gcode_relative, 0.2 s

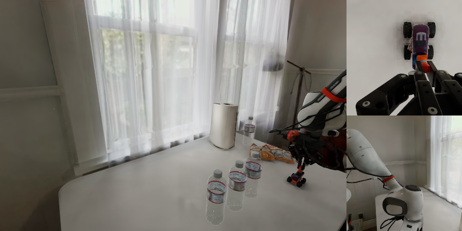R 388 -237 74, 0 0 -100, 100 -3 0, 12. Camera 176 628 536, 78 -55 -29, -58 -82 -1

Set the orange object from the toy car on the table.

G91 G1 X0.5 Y-0.5 Z14.9 A0.0 B0.0 C0.0 S0.3
